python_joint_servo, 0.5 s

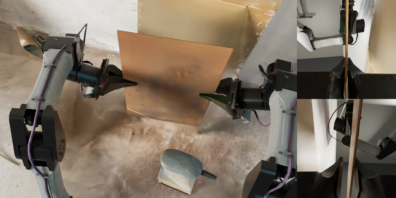R joints 0 125 120 -89 -67 80, 407 -59 255, -3 92 -39, -99 -7 -8, 20. L joints 12 116 101 -91 69 -72, 378 137 255, 11 -94 -34, 99 11 3, 2. Camera 3 -18 1029, 40 12 -91, 28 -96 0
right.servo_j([-0.001, 2.184, 2.087, -1.555, -1.173, 1.395])
right.gripper.move(0.020)
left.servo_j([0.210, 2.019, 1.769, -1.583, 1.213, -1.264])
left.gripper.move(0.002)

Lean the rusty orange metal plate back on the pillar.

right.servo_j([-0.005, 2.228, 2.063, -1.613, -1.113, 1.373])
right.gripper.move(0.000)
left.servo_j([0.206, 2.016, 1.780, -1.624, 1.260, -1.288])
left.gripper.move(0.041)
